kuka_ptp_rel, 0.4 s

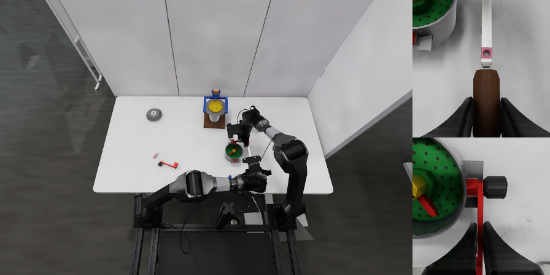R joints 25 119 -85 2 61 -73, 363 -129 69, -1 7 -100, 100 10 -1, 5. L joints -82 134 -108 36 60 -106, 191 -181 73, 51 -13 -85, 10 -97 21, 24. Camera -151 46 1043, 47 0 -88, 2 -100 1

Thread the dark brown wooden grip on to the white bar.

R: GRIP(0.0)
L: PTP_REL {A1 -0.08, A2 -0.22, A3 0.57, A4 0.65, A5 -0.33, A6 0.09}
L: GRIP(20.8)
